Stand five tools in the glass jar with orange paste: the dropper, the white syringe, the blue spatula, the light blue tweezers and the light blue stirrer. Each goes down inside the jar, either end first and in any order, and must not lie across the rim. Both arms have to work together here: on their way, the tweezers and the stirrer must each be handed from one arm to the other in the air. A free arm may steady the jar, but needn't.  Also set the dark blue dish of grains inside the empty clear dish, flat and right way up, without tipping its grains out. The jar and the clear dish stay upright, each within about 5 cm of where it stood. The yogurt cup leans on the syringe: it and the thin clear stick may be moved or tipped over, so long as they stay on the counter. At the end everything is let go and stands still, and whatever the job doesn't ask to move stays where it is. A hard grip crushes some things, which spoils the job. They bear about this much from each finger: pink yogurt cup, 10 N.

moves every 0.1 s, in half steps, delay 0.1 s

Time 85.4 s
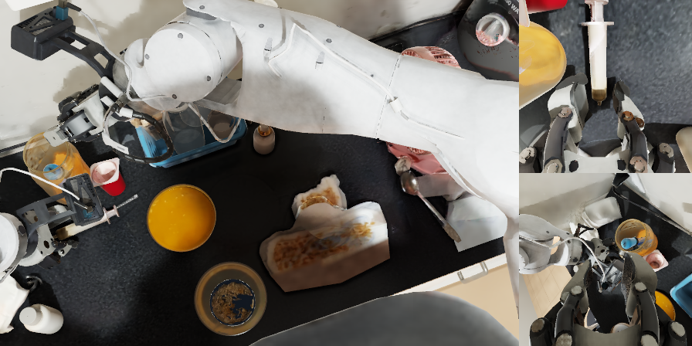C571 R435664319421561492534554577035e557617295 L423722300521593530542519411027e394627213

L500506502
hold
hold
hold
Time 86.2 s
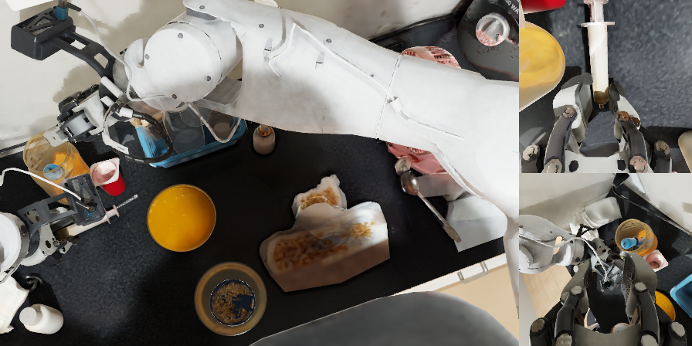C571 R435664319421561492534554577035e557617295 L423723300521593530542519411017e394628213

L500500498500500500493
L500500500500500500493
L501478496
L503456495
L506434499513494497490
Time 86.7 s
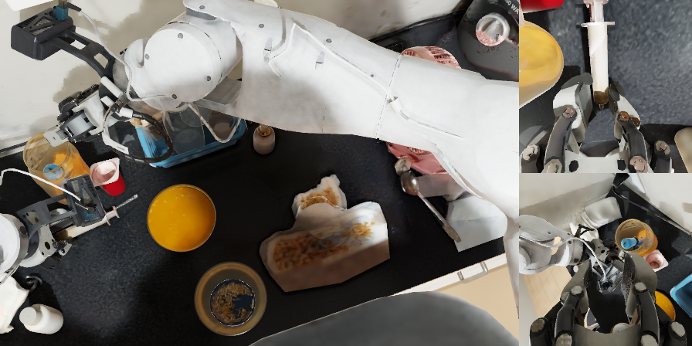C571 R435664319421561492534554577035e557617295 L423721299521593529543518411017e394627212

L509422504527488492490
L508442500520492493490
R502504499501494494500 L515450498521492489490
R505506497500490490500 L521446499527488482490
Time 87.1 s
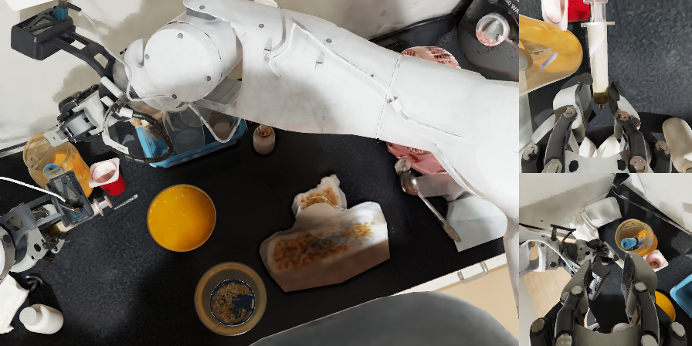C571 R435664319421561491533554577035e556617295 L425709299523587543549527417017e391625201

R502512490499482496500 L520450493528488478490
R502520482495476503500 L521456491528488478490
R491530479498496510500 L517466488526486478490
R478530480501518515500 L515472489526486478490
